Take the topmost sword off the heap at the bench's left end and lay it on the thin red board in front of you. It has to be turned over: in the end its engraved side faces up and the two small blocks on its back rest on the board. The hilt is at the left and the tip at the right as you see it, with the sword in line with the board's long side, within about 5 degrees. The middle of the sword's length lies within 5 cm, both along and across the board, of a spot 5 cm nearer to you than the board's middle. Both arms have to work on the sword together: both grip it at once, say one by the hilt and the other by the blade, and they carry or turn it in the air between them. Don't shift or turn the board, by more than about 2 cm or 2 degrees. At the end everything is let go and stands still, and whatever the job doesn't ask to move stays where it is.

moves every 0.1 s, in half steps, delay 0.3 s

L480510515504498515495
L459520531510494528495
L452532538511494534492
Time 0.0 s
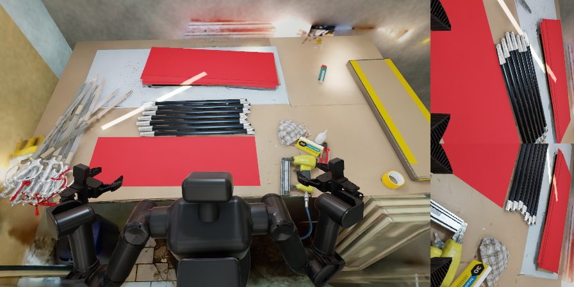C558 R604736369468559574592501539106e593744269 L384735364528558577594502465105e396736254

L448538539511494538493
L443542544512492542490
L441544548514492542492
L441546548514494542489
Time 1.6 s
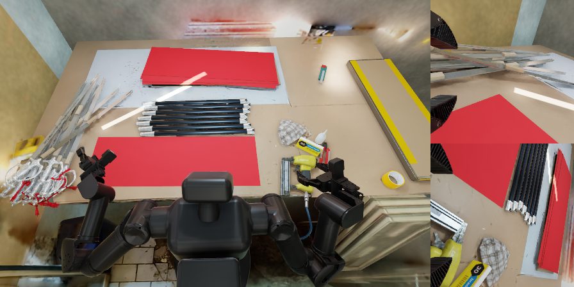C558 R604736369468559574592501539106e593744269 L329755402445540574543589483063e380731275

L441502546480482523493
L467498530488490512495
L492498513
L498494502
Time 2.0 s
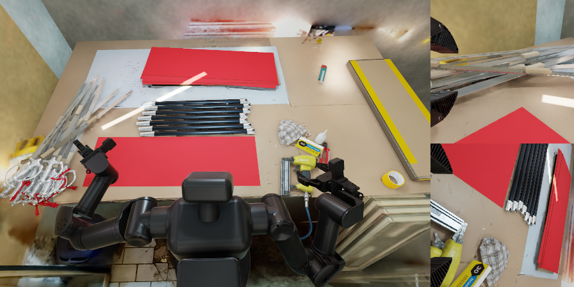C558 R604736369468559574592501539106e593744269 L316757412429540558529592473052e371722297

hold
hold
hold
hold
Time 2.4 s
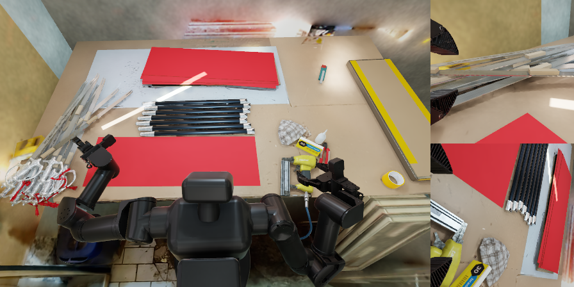C558 R604736369468559574592501539106e593744269 L313756415426539554527592470049e370721304

L484508512502500500495
L468516524502502500495
L454524536500504500490
L446524541502502500493
L444524540502502500491
L448524541502502500494
L452520538502502500495
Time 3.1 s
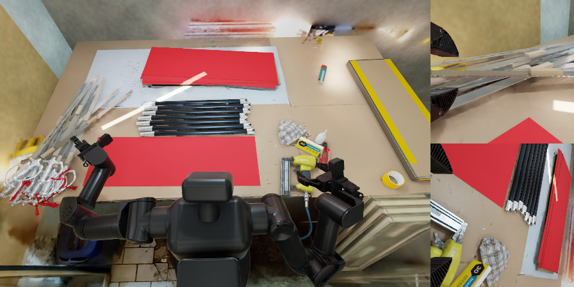C558 R604736369468559574592501539106e593744269 L306760420427539556526592470042e372723308

L459520534
L463516529
L468514528
L474512525
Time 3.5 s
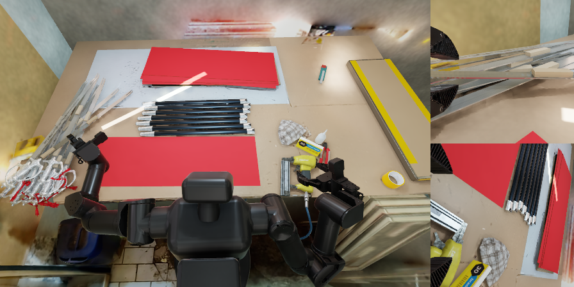C558 R604736369468559574592501539106e593744269 L296765427428539557526592471035e375726316

L479510521
L483506518
L488504516
L492502511
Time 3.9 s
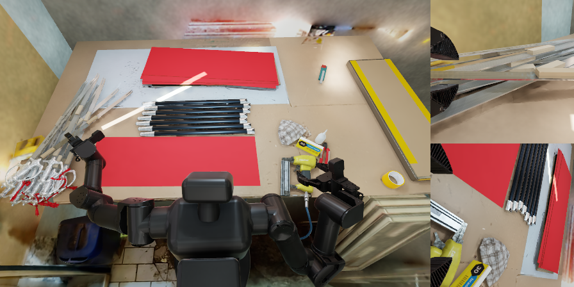C558 R604736369468559574592501539106e593744269 L290768432428539557526592471034e379726325

L499500506
L503498505
L503498505
L502498502
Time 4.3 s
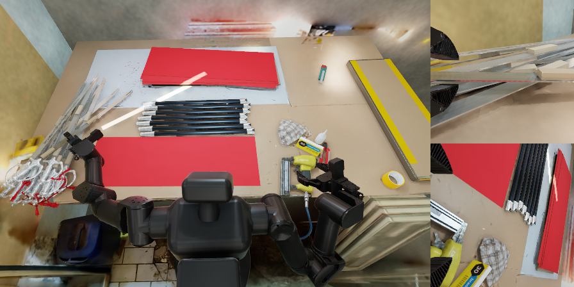C558 R604736369468559574592501539106e593744269 L287770434427539557526592471034e381725330

L502500502
hold
L502500502500500500467
L502500502500500500467
L502500502500500500476
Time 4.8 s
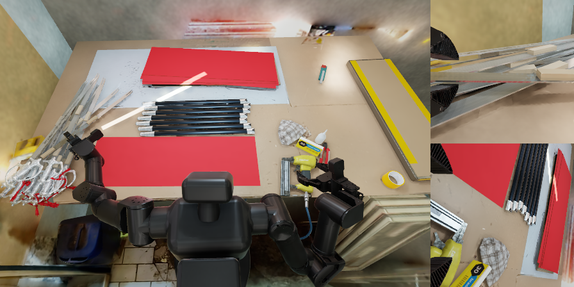C558 R604736369468559574592501539106e593744269 L287769434427539557526592471034e381725330

L498496500500500500494
hold
hold
hold
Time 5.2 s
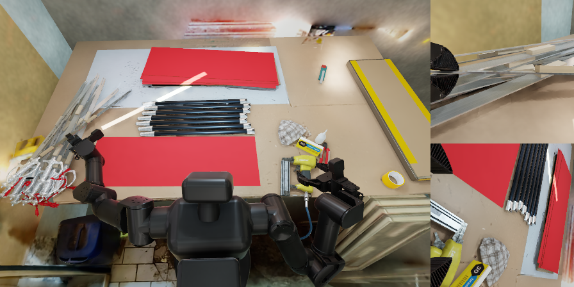C558 R604736369468559574592501539106e593744269 L287769434427538557526592471004e381725331

L505486497
L507470493
L511458492
L514452490
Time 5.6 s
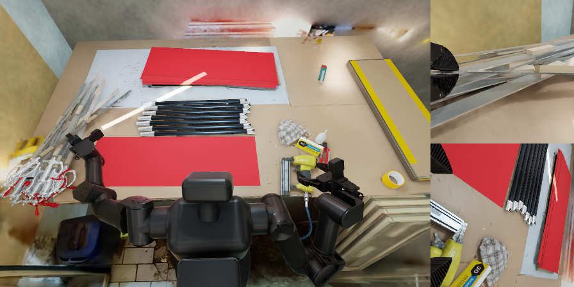C558 R604736369468559574592501539106e593744269 L288769434428539557526592471004e381725330

R471490522503492492500 L518438484498502500498
R441482544506482485500e525490520 L525434479496504497498
R419474559509474479494e539486536 L534428475494506497498
R416472563509472477494 L543432470492506497498
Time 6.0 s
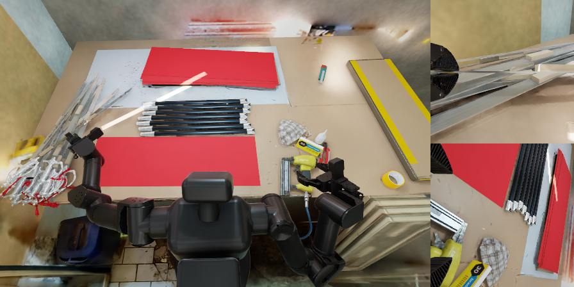C558 R604736370468559574592500539106e594744270 L291763432429542556529591469003e377724323

R403468571512470475491 L550432465491508495498
R394466576512468473493 L556432462489510492498
R390466575512466473492 L561438466485510492498
R392466575512466473495 L566444473483512490498
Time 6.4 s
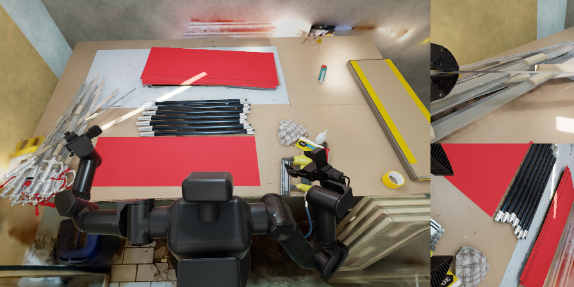C558 R589732381465560572583485553101e602741278 L299753425433549556533587463003e370716313

R392466575512466473493 L573458482484512488498
R394464576512466473495 L574460488484512488498
R397470570514468476494 L581474498480514483498
R400474564517468478495e522428586 L583478502480514483498
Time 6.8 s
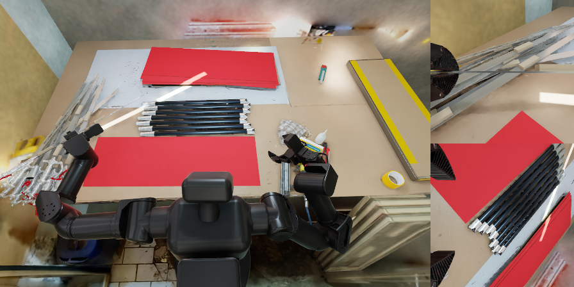C558 R568725396461561569565466568093e613733297 L313744418443563553539578451003e365701304

R400488552521468483494e512448554 L582478504480514485498
R407494545524470485500 L584480508480514485498e512424530
R405510531527468492494 L586488506478514483498
R406518523531468496500 L584486506478516483498
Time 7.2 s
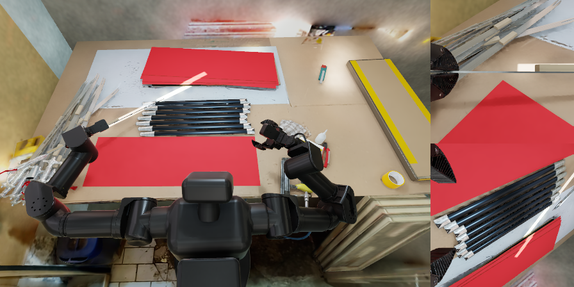C558 R547720410455560566542449575086e618721316 L330742416459578547545562436003e364686305

R407536513528468500495 L582484508480514483498
R408544507528466502500 L582488506480514483498
R410544507528468502495 L584488506478514483498
R410544509528468500500 L584488508479514481498
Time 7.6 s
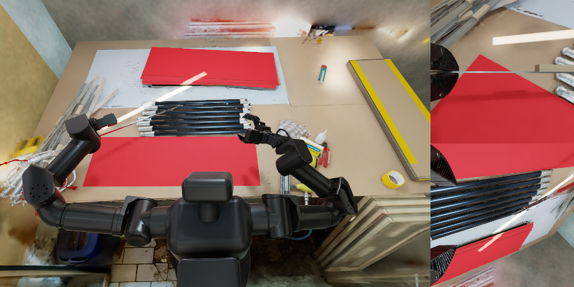C558 R528720417443547568522430567080e618720319 L349741416476590536546543422003e367673311

R408538511530468500495 L584488508480514481498
R409530515532468503500 L584490506480514481498
R407530513530468502495e443556542 L586492506479514481498
R409528515532468501500e436552549 L586492508479514481498
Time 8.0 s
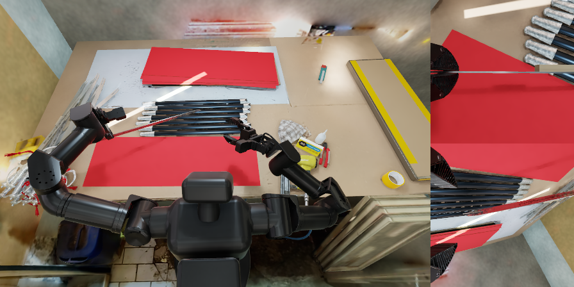C558 R510726419428532562508416553076e614727320 L367741415493597521543522412003e371665319

R415522516532470503495 L578494507480512483498e525498548
R423522517528472502500 L572496504482512483498e524504546
R429520516526476502500 L568496506484510484498
R433516515524478501500 L562496505484510486498
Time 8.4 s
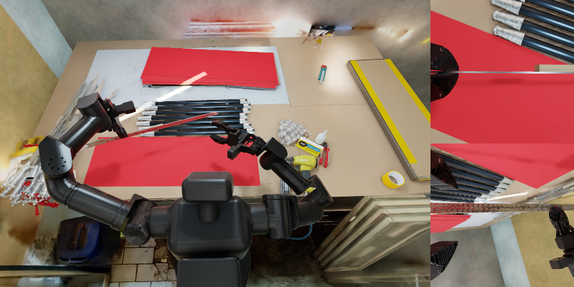C558 R491732421415518549499405532071e604736328 L385740415510599505536501407003e377661329

R462508511512488500500 L533496507493506493498
R489500508 L507498505
R499496504 L495498503
L497496504
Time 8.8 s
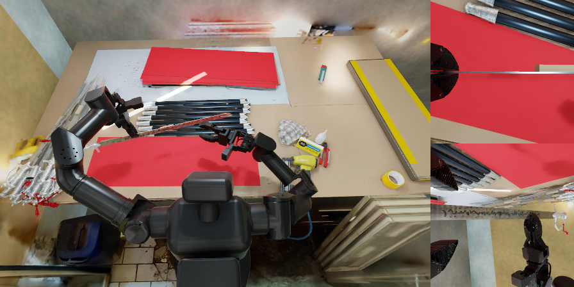C558 R478736423407509536496401515068e594739338 L399739415521597491528486405003e381661337

L497496506
L497496506
L497496504
hold
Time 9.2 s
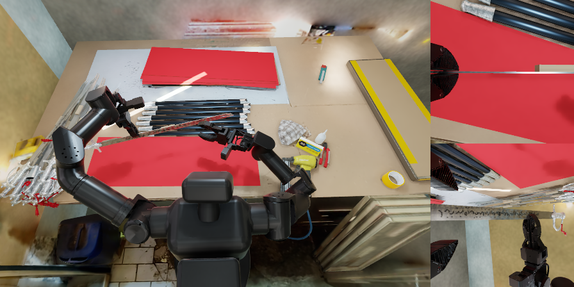C558 R477736423407509536496401514068e593739340 L399739415522597491528485405003e382662337

hold
hold
hold
R483504506
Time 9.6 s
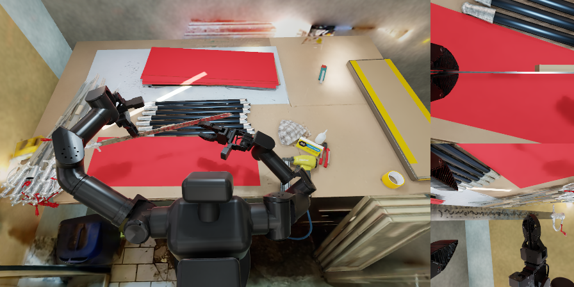C558 R477736424407509536496401514068e592739340 L399739415521597492528486405003e382661337

R464508513
R447510517500500502500
R442512522
R445508520502500502493
R449504521502500502493
R453502519500500502493
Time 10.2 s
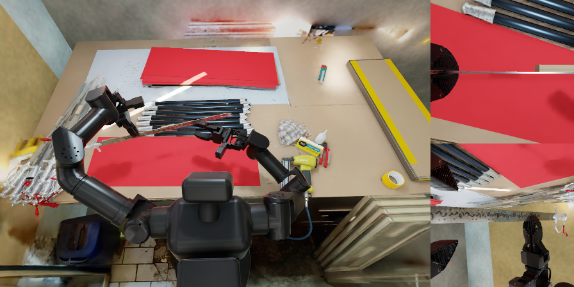C558 R470738426407509536496401514068e586741343 L399739415521597492528486405003e382661337

R455502518
R464502515
R468502514
R482500510500500500460
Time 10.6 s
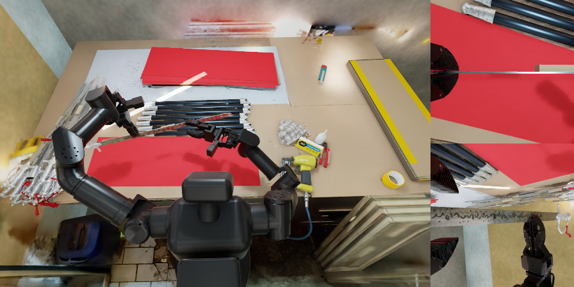C558 R459739430407508536497401514061e578742348 L399739415521597492528486405003e382661337

R493498503500500500460
R502498502500500500460
R500500502500500500467
R500500500500500500470
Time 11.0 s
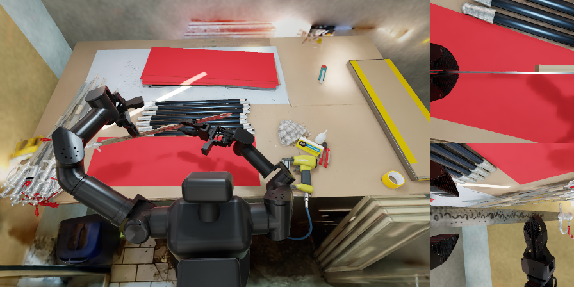C558 R454740432407508536497401514042e573742350 L399739415521597492528486405003e382661337

R502500500500500500470
R502500500500500500470
hold
hold
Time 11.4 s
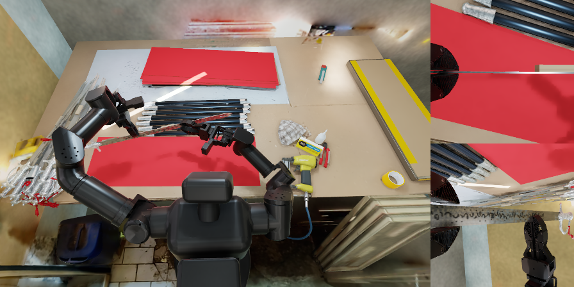C558 R454740432407508536497401514031e573742350 L399739415521597492528486405003e382662338

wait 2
R510514485492502499490 L507514491492504499498
R518528470484506498490 L515526482484506498498
R527546455478508497490 L520540473476508497498
R530550448474510496490 L523544467474510496498
R533554442472510496490 L525548463472510496498
R533556440472512496490 L527550464470510496498
R533556440472512496490 L527554464470510496498
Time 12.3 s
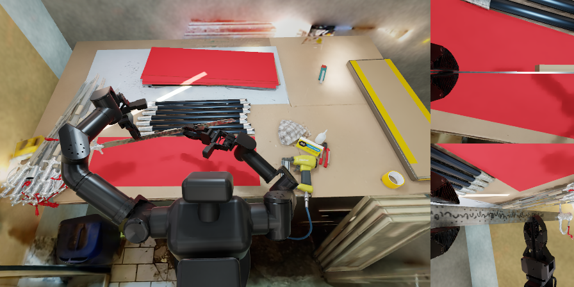C558 R458745426409514538495403525031e578745344 L402744412522596480524475406003e385663342

R533554440470510496490 L528552462470510496498
R533552440470510496490 L530552462470510496498
R533552440472512496490e518520432 L529552464470510496498
R531552438470512496490e514518431 L527554464470510496498
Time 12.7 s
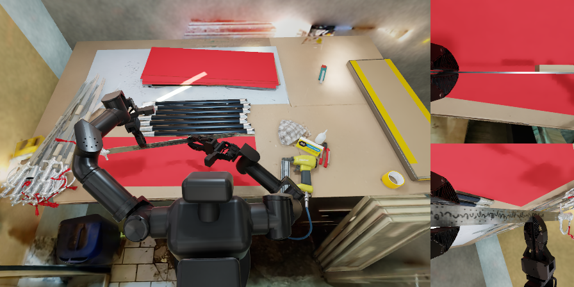C558 R464754415412525541495410543031e584750332 L408753405523589461516457411003e390668349

R531550438470512498490 L528554462471510494498
R528548443472510498490 L527552464473510494498
R526546447474510496490 L525550467474508496498e546546535
R520542458478508497490 L520546475478506497498e544544531
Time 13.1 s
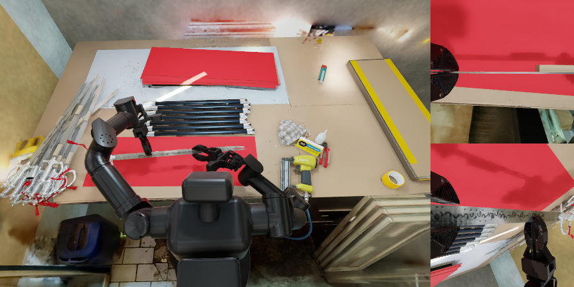C558 R471764404417536542496420560031e588752321 L413763398522579442508440421003e396676357

R513540464482506499490 L511542477480506499498
R506536473486504500490 L505538480484504498498
R503534478488502500490 L502536484488502498498
R500528486492502501490 L501528490490502501498
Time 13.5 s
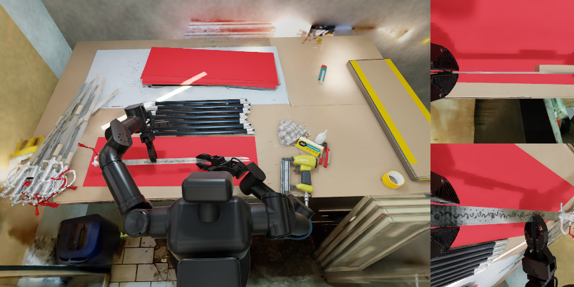C558 R475772395420544540498431572031e591753313 L418772393520568430502428431003e404685363

R501528490492502501490 L501526492492500501498
R499518492 L499516494494500501526
R497508493 L497506493496500501526
R497502495 L495502495498500502521
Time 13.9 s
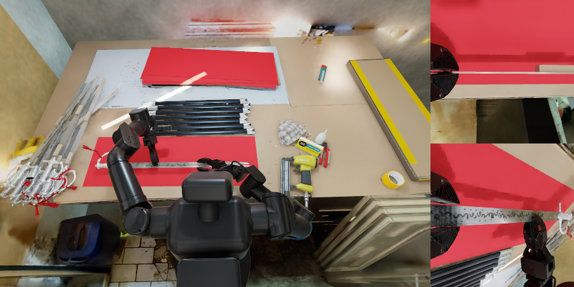C558 R476778392421547539499436577031e591753310 L419778392519563425500423436003e408693365

R497502495 L497502495500500500508
R497502495 L499502496
R499502496 L499502496
L499502496
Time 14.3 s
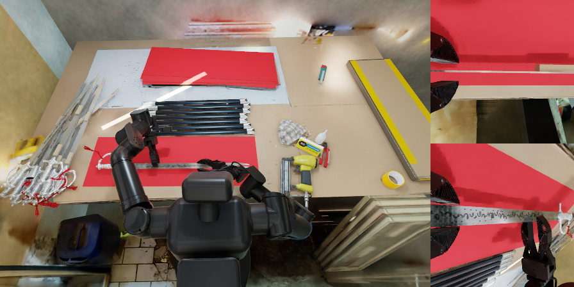C558 R477779392421548538499437578031e591753310 L419779391519562424500422437026e410694366

hold
L496492512504500499500
L494480525510500499500
R498502500492500499490 L489468535518500501500
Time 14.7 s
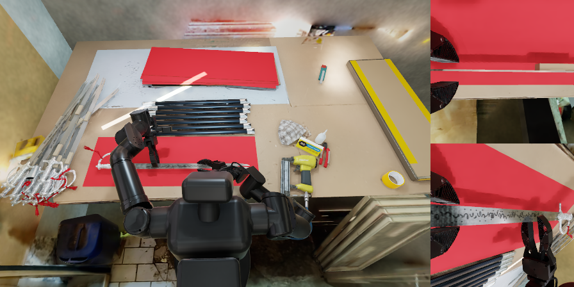C558 R476780391421548538500438578031e591754309 L419779391518562423500422437027e410693366

R498504502484500500490 L487462536520500501500
R499504506478500499490 L480450529522500499500
R501502510474500500490 L472446524524500499500
R502502514474500500490 L462436515524500501500
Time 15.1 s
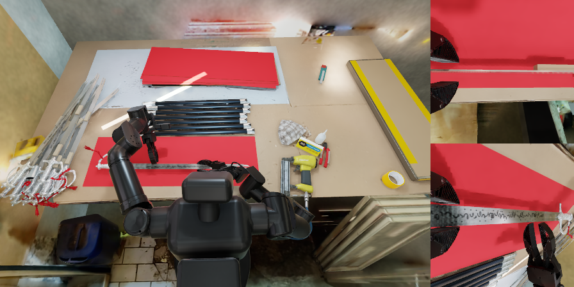C558 R476780390421550536500441581031e590754310 L417775396519568429500428431027e408689365

R502502514474500500490 L459432506526500502500
R502502516474502500490e470508528 L455428504528500500500
R502500516472502500490e467508530 L455426502528500500500e454422439
R500500516472500500490 L455428502526500500500e460432438
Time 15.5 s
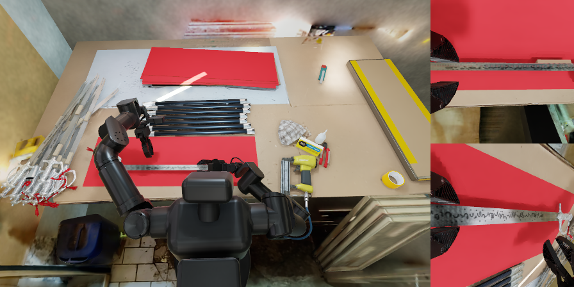C558 R476783390421556525499459591031e586755313 L411764400518579441500440420027e400676359

R501498518474500500490 L456430500524500499500
R502498516474500500490 L460440500522500499500
R500498514474502500490 L467446501520500501500
R500498514478502499490 L484470502512500500500
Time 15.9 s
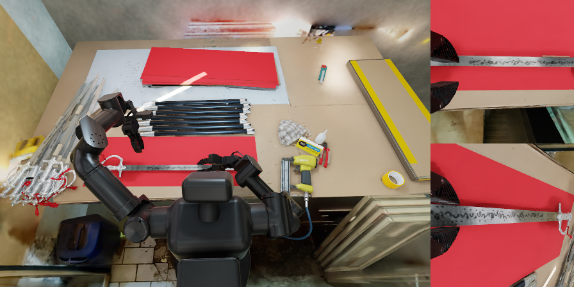C558 R476785391421560512499479598031e580757319 L402750400519588457500457410027e391662348

R502498514482500499490 L496490501
R502496514490500499490
R502496512
R503496508
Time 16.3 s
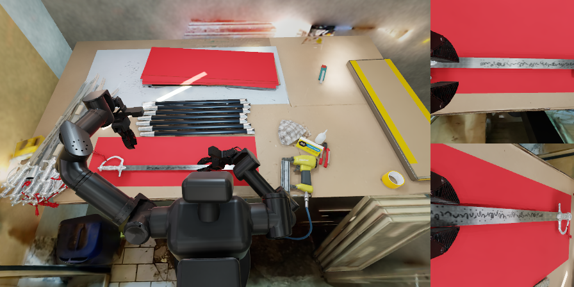C558 R476786392421561501499498600031e576757324 L397742401519593467500467406027e386657339

R503496507
R503496507
R503496507
R501496506
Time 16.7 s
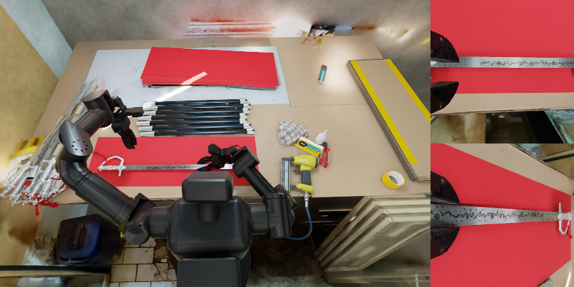C558 R476786392421561499499501600031e575756326 L396742401519593467500467406027e386657339

R501498504
hold
hold
hold
R500500502500500500521
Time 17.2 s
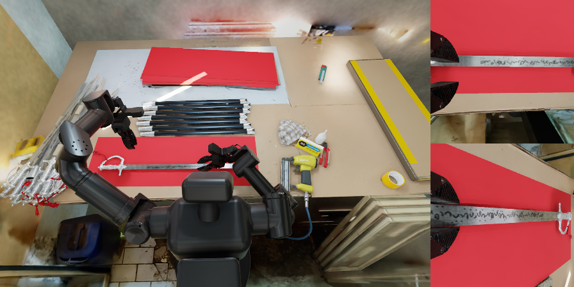C558 R476785393421561499499501600031e575756327 L396742401519593467500467406027e386657339

R500500502500500500521
R500500500500500500519
R500500498500500502508
hold
R500504498
R501506496
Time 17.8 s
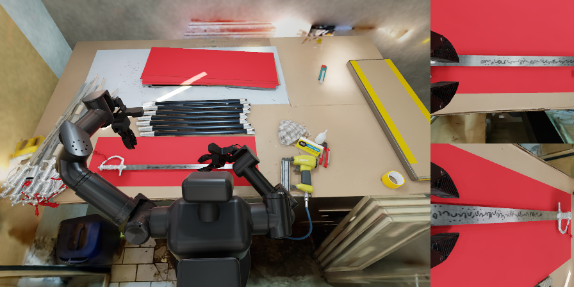C558 R476785394421561499499500600049e575756327 L396742401519593467500467406027e386657339

R501504496
R502486498
R508470501
R513452508
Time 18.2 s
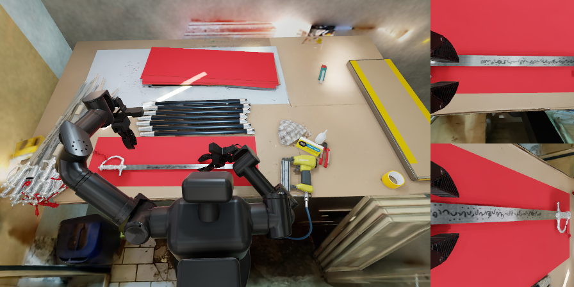C558 R476785394421561500500500600050e576756327 L396742401519593467500467406027e386657339

R516440518
R516428531
R517424537
R518424545
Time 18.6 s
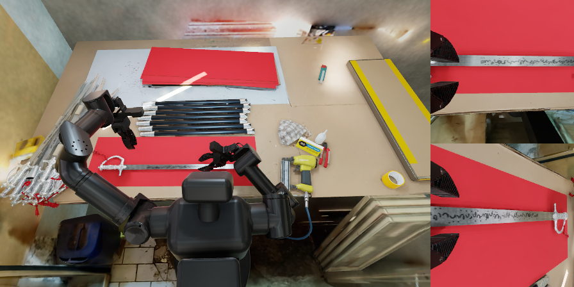C558 R478780393421561499500502600050e576755329 L396742401519593467500467406027e386657339

R519426549
R517434547
R516438543
R508462525
